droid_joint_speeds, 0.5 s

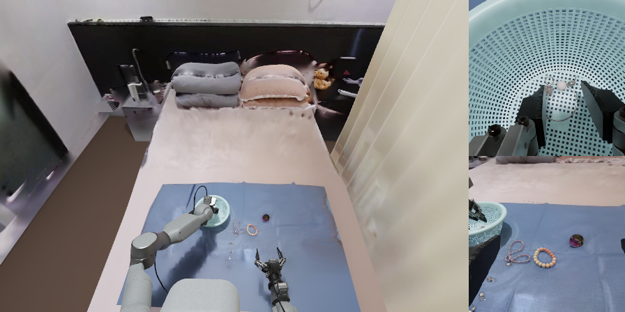R joints -101 77 34 127 14 -10 -4, 427 -209 241, 96 14 -24, 14 -99 -2, 100. L joints -4 -74 63 -48 -101 26 -27, 741 96 54, 54 -7 -84, -15 -99 -1, 31. Camera -44 -68 1395, 68 3 -73, 4 -100 0

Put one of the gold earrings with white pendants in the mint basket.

[0.00, 0.00, 0.00, 0.00, 0.00, 0.00, 0.00, 0.00, 0.03, 0.16, -0.15, -0.90, -0.30, -0.26, -0.95, 0.69]
